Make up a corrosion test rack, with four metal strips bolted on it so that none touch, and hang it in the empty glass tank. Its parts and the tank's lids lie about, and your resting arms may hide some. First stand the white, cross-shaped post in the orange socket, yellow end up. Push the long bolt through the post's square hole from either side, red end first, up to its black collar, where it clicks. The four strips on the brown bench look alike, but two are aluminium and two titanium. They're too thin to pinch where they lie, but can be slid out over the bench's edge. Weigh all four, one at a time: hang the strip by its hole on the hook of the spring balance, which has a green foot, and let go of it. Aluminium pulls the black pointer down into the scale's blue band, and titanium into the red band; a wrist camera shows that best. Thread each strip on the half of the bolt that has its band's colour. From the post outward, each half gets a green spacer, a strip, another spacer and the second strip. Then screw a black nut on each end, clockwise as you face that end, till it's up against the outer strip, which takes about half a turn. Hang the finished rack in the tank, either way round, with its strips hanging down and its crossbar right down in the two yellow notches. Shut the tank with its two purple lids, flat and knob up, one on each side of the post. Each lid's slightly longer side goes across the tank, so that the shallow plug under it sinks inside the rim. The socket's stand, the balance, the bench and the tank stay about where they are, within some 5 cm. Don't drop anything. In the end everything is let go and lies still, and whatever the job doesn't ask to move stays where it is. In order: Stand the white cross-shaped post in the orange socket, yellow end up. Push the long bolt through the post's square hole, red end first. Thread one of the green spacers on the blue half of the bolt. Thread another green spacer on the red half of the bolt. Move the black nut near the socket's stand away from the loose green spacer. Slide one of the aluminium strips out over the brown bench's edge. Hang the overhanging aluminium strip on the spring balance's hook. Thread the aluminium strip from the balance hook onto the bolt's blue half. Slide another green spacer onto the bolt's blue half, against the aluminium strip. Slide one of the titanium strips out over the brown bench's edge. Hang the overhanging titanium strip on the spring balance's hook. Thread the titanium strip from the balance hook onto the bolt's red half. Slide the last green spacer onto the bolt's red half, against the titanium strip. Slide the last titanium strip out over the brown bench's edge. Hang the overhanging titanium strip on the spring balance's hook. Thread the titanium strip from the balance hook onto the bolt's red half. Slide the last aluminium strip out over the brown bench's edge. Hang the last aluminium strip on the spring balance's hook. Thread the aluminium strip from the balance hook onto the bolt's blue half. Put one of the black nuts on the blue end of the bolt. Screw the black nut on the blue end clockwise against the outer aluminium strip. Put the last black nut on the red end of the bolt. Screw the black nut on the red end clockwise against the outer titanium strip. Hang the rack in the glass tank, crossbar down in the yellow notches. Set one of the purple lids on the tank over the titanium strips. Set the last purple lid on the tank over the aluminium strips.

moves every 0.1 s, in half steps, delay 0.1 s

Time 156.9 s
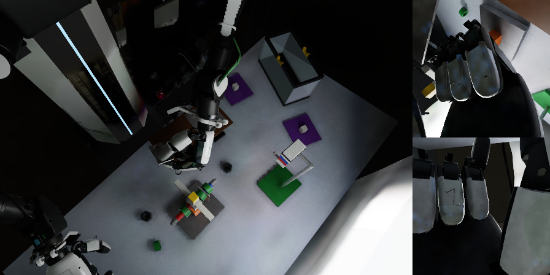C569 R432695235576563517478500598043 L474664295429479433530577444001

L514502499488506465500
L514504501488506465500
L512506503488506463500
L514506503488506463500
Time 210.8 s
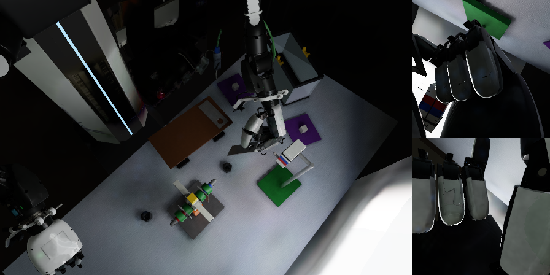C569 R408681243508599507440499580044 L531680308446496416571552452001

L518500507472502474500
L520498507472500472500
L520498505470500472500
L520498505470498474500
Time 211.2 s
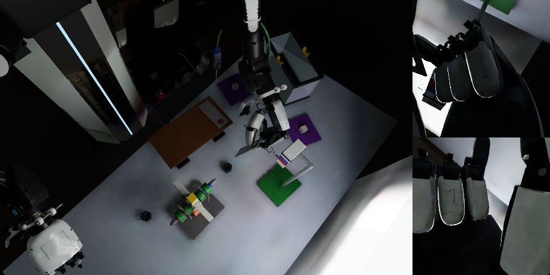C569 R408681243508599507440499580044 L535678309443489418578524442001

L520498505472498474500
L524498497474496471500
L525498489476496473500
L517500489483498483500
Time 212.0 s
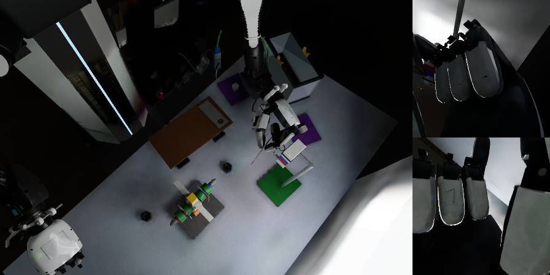C569 R408681243508599507440499580044 L543678307443485419582494443001

L509498487
L509500487498500496500
L509500489
L504500494
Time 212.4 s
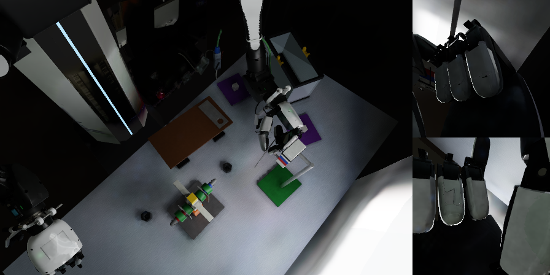C569 R408681243508599507440499580044 L545678304443484419582493443001

hold
hold
hold
L502498496496500500500
L504496492
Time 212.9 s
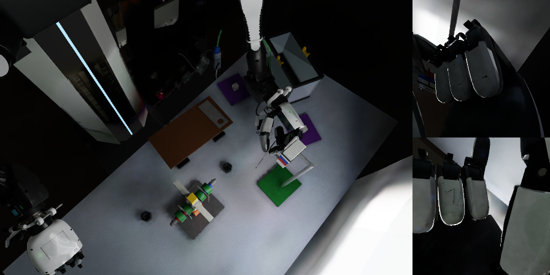C569 R408681243508599507440499580044 L545678304443484419582492443001

L511496483
L517498477
L521498475
L521500475
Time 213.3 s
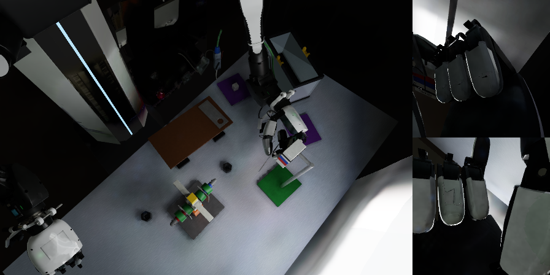C569 R408681243508599507440499580044 L548677300443483420582492443001

L513504485
L506506494
L498516500
L496522502
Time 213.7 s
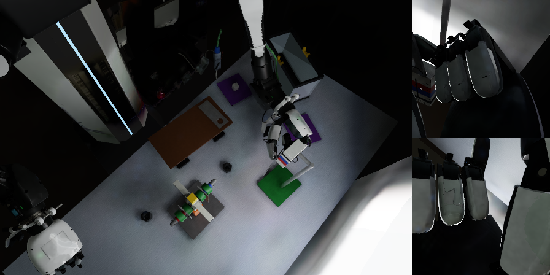C569 R408681243508599507440499580044 L550678298443483420582491444001

L496522502
L498516502
L498514502
L500514502
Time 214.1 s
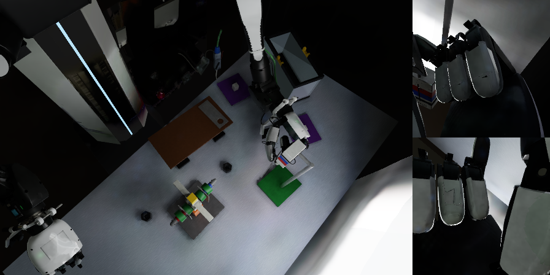C569 R408681243508599507440499580044 L549681298443483420582491443001

L498518504
L498520504
L498514504
L498508502
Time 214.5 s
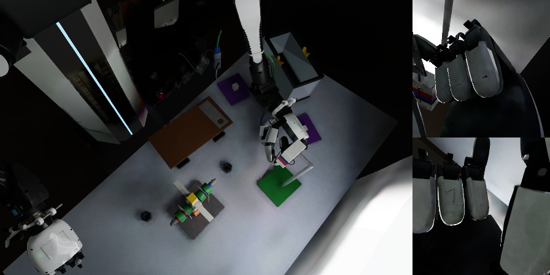C569 R408681243508599507440499580044 L549683298443483420582491443001

hold
hold
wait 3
L500502502500502500530
L500502502500502500530
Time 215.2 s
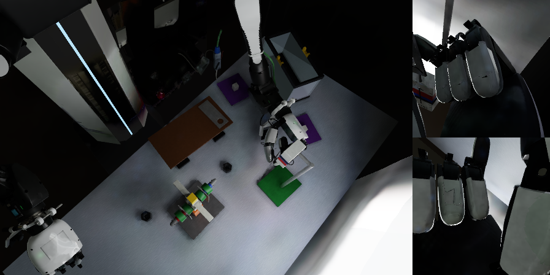C569 R408681243508599507440499580044 L549684298443483420582491443003

L502502500500500500523
L500500500500500500515
L500500500500500500510
L500500500500500500507
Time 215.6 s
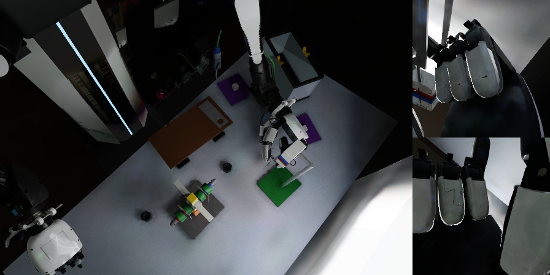C569 R408681243508599507440499580044 L549684298442483420582491443022

L500500500500500500506
L500500500500500500506
L500500500500500500505
L513494521500500500505
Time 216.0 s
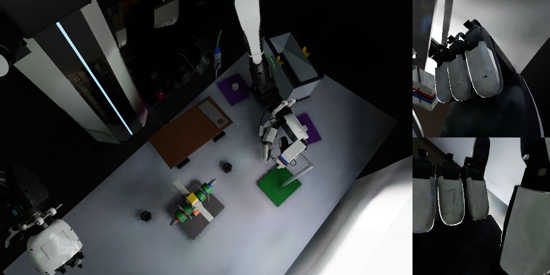C569 R408681243508599507440499580044 L549684298442483420582491443023

L528488542500500500505
L533498558511502485511
L536504564522504471511
L519508553524508469509
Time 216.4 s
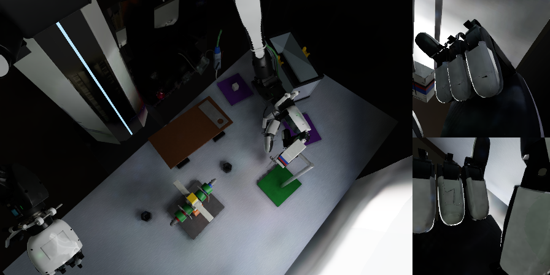C569 R408681243508599507440499580044 L554684308440492420580489441027

L504512538524512469507
L491514525522516473506
L483516521523520475505
L481516519523522475505
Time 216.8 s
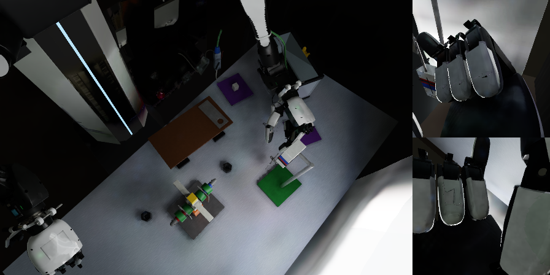C569 R408681243508599507440499580044 L553687313434515427571483432029

L485514517521522475505
L485512515521522477505
L483512511519524477505
L481512511519524477505
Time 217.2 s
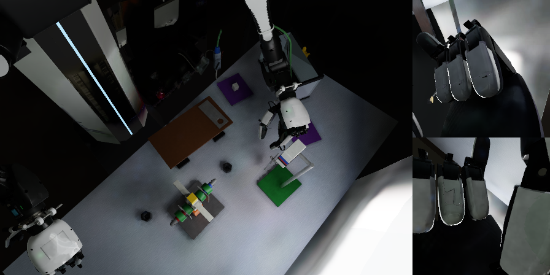C569 R408681243508599507440499580044 L548692317427541445553484417029

L481514511519524475505
L480514509517526477505
L480512509517526477505
L480514509517526475505
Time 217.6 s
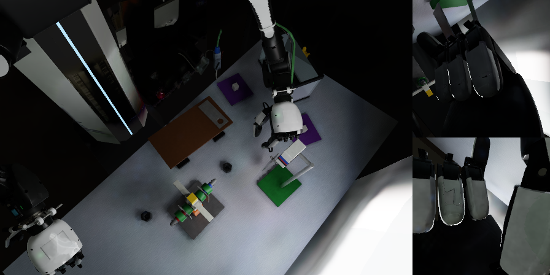C569 R408681243508599507440499580044 L544696320427558463536487408030

L480512509517526477505
L480512509515526477505
L482512509515524475505
L480512509515524475500
